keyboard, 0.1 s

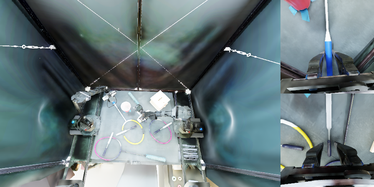R 53 1222 321, -12 98 14, 78 1 63, 38. L -288 1225 515, 20 94 -26, -81 1 -59, 23. Camera 1242, 2 89 45, 100 -2 0

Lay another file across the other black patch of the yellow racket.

L> x23
